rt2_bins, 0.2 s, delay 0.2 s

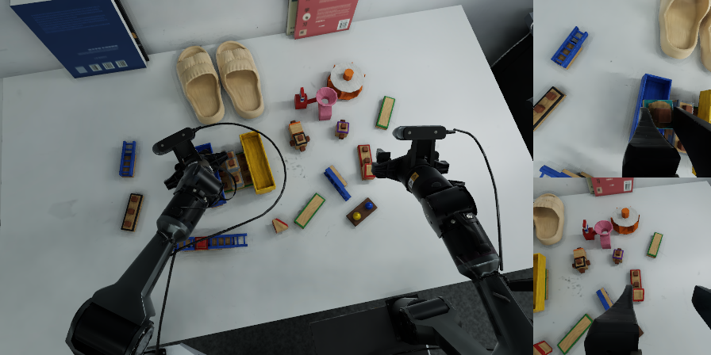R 330 -309 216, 67 -12 -74, -17 -99 1, 67. L 422 116 134, 52 12 -85, 29 -95 5, 30. Camera 118 13 930, 29 -6 -96, -19 -98 0

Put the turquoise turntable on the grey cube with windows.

0 128 128 128 128 128 128 81 128 115 128 129 129 119 210
